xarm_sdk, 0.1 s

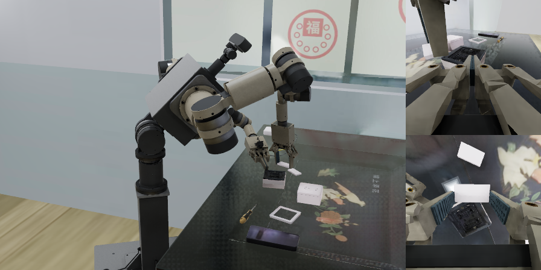R 542 -163 72, 14 10 -99, 60 -80 0, 57. L 476 -129 53, -1 -96 -27, -100 1 -1, 0. Base. Camera -156 -1862 856, 20 92 -34, 98 -21 0
right.set_servo_cartesian([542.3, -163.2, 72.3, 179.9, -9.9, 36.6])
right.set_gripper_position(637)
left.set_servo_cartesian([475.9, -129.2, 53.2, -178.9, -74.0, -91.7])
left.set_gripper_position(0)
base.move(0.0, 0.0, 0.0)

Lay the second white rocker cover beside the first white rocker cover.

right.set_servo_cartesian([547.5, -161.7, 69.2, 179.9, -9.9, 33.2])
right.set_gripper_position(512)
left.set_servo_cartesian([476.0, -129.2, 50.5, -179.7, -73.6, -91.0])
base.move(-0.1, 0.0, 0.0)
